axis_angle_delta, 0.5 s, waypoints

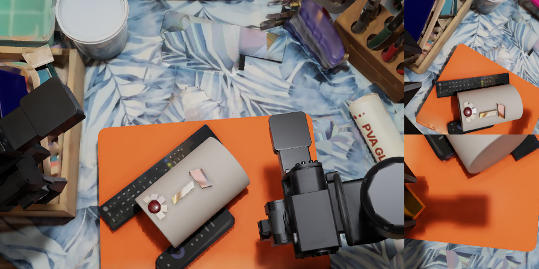R 219 -128 129, -1 -1 -100, 10 -100 0, 46. L 294 190 254, 14 -24 -96, -87 -50 0, 36. Camera 140 1 998, 25 -1 -97, -5 -100 0

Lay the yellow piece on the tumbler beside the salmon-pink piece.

right position: 6.9 8.2 7.3; rotation: 0.01 -0.02 -1.00 34.5; gripper: 3.6
left position: 0.0 0.0 0.0; rotation: 0.62 -0.46 -0.63 0.1; gripper: 3.7
